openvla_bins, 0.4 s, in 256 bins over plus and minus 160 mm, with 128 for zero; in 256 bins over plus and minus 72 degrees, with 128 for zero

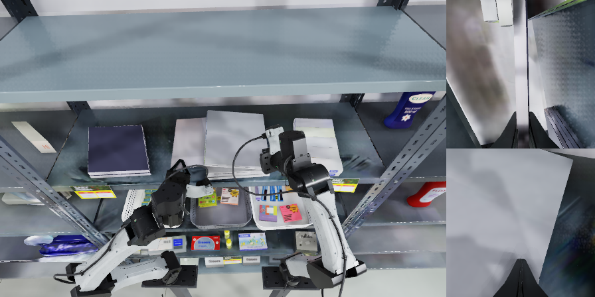R 136 11 836, -31 -25 92, 93 -30 23, 0. L -130 49 794, 2 -72 69, -19 68 71, 8. Camera 1093, -2 -64 -77

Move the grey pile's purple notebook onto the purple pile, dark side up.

128 128 128 128 128 128 0 93 126 126 129 127 120 0
